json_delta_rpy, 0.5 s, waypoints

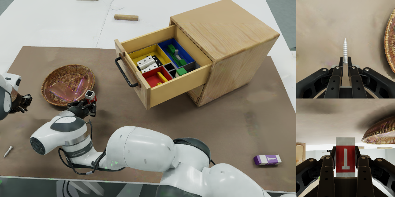R 508 295 81, 84 -20 -50, 25 97 2, 32. L 460 604 71, 20 16 -97, 64 -77 0, 12. Camera -2 -3 862, 57 3 -82, 5 -100 0

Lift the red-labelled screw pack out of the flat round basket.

{"right": {"position": {"x": 1.5, "y": -6.2, "z": 2.5}, "rotation": {"roll": -1.2, "pitch": 0.4, "yaw": -1.0}, "grip": 0.24}, "left": {"grip": 0.02}}
